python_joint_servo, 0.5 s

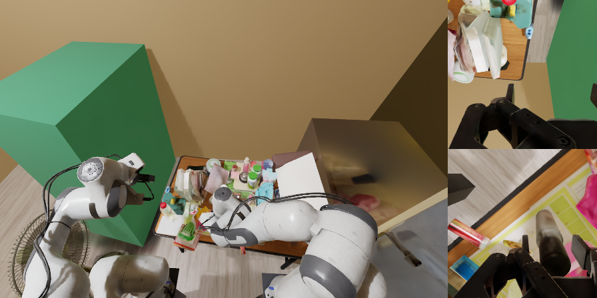R joints 35 -6 14 -155 2 148 92, 261 2 105, 0 -1 -100, 70 71 -1, 53. L joints 3 -63 9 -162 4 127 5, 347 370 382, 47 1 -88, -2 100 0, 88. Camera -102 -3 1123, 66 2 -75, 5 -100 2
right.servo_j([0.615, -0.102, 0.253, -2.709, 0.036, 2.587, 1.598])
right.gripper.move(0.053)
left.servo_j([0.049, -1.097, 0.149, -2.822, 0.067, 2.219, 0.086])
left.gripper.move(0.088)

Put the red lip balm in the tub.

right.servo_j([0.617, -0.112, 0.256, -2.708, 0.037, 2.587, 1.602])
right.gripper.move(0.054)
